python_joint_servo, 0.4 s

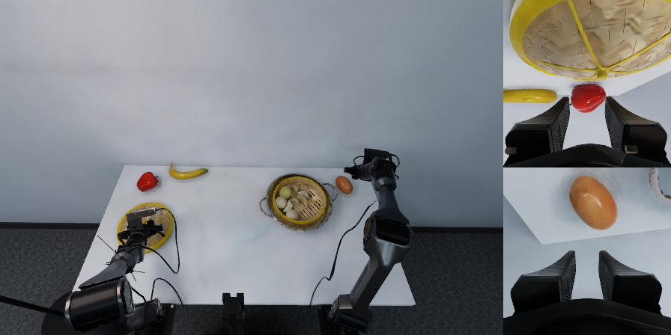R joints -19 115 -98 8 47 -12, 499 -446 155, 51 -8 -85, 18 98 2, 23. L joints 18 77 -19 9 -14 -7, 301 386 98, 74 23 -64, -26 96 4, 37. Camera -103 4 951, 62 -2 -78, 0 -100 2
right.servo_j([-0.327, 2.009, -1.710, 0.136, 0.815, -0.209])
right.gripper.move(0.023)
left.servo_j([0.307, 1.338, -0.331, 0.159, -0.253, -0.125])
left.gripper.move(0.037)

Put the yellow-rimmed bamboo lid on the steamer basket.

right.servo_j([-0.359, 2.090, -1.848, 0.016, 0.877, -0.007])
right.gripper.move(0.024)
left.servo_j([0.367, 1.511, -0.419, 0.174, -0.321, -0.173])
left.gripper.move(0.034)
